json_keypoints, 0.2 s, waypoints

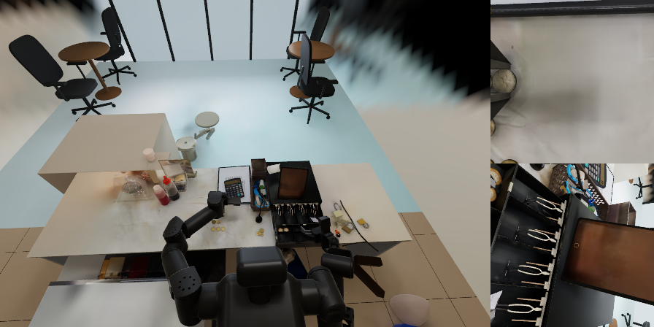R 366 -321 162, 81 23 -55, 28 -96 1, 107. L 516 178 18, 0 0 -100, -100 -2 0, 24. Camera -89 47 1243, 64 -2 -77, -4 -100 0
{"right": {"points": [269.1, -348.2, 227.8, 348.0, -259.8, 161.7, 383.5, -381.3, 162.8]}, "left": {"points": [516.8, 178.0, 137.9, 494.3, 178.0, 18.0, 538.3, 178.7, 17.8]}}

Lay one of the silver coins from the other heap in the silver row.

{"left": {"points": [515.9, 175.8, 133.1, 485.9, 175.7, 13.2, 544.9, 176.5, 13.0]}}
